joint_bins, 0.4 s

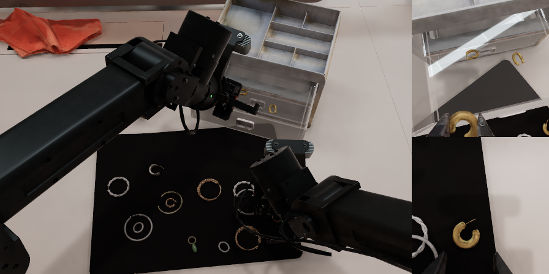R joints 34 94 49 -15 21 31, 336 -149 34, 56 -4 -83, -5 -100 1, 34. L joints -37 123 117 -43 -6 -6, 459 -40 168, 55 -32 -77, -51 -86 0, 23. Camera 0 -13 713, 56 -1 -83, -2 -100 -1

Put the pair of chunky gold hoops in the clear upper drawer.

122 149 130 149 125 123 102 128 128 128 127 128 128 51
